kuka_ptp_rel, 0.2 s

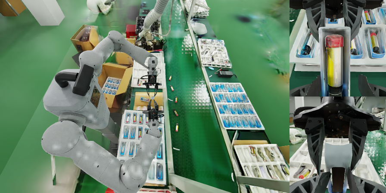R joints -14 -60 -35 -86 74 -40 23, 358 135 169, 0 100 -3, 100 0 0, 22. L joints 23 -15 2 -93 -51 -10 -61, 357 177 156, -1 -83 -55, -100 1 1, 39. Camera 307 -283 917, -1 52 -86, 100 0 -1

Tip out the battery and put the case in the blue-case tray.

R: PTP_REL {A1 -0.11, A2 -0.27, A3 -0.16, A4 -0.41, A5 -0.70, A6 0.38, A7 -2.04}
R: GRIP(11.0)
L: PTP_REL {A1 -3.25, A2 0.56, A3 -1.21, A4 1.36, A5 3.38, A6 3.07, A7 -5.31}
L: GRIP(40.1)
